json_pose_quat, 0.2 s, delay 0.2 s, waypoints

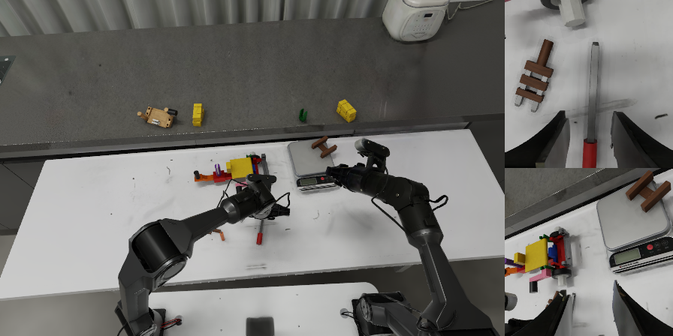R 304 -214 246, 63 36 -69, -2 -88 -48, 29. L 278 -20 77, 25 -4 -97, -19 -98 -1, 30. Camera -98 10 933, 53 -1 -85, -5 -100 -2
{"right": {"position": [0.304, -0.214, 0.246], "rotation": [0.229, -0.914, 0.090, -0.323], "gripper": 0.029}, "left": {"position": [0.278, -0.020, 0.077], "rotation": [0.008, 0.987, -0.098, 0.128], "gripper": 0.030}}

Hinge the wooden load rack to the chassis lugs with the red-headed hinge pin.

{"right": {"position": [0.305, -0.214, 0.246], "rotation": [0.228, -0.916, 0.084, -0.319]}, "left": {"position": [0.275, -0.023, 0.061], "rotation": [0.006, 0.988, -0.100, 0.117], "gripper": 0.031}}
